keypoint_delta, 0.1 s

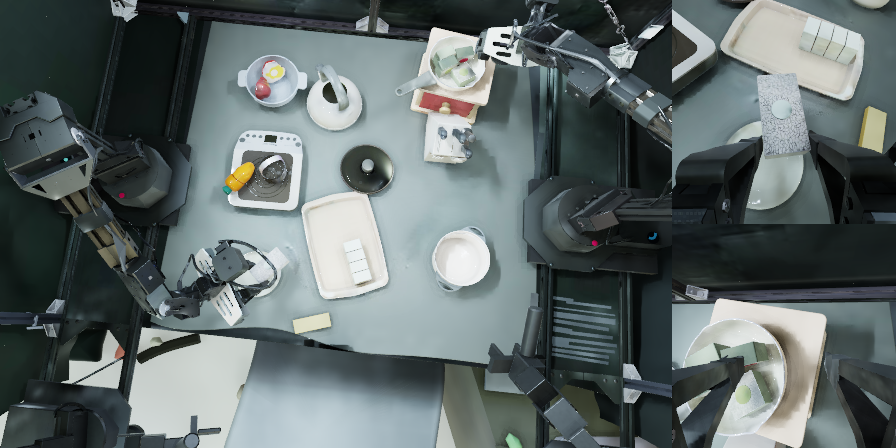R 325 881 535, -18 83 53, 97 23 -3, 62. L -148 977 94, 65 70 30, 54 -15 -83, 37. Camera 1056, 1 98 20, 100 -1 0

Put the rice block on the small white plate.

R500500500500500500500500500 L475519493494501513505496495
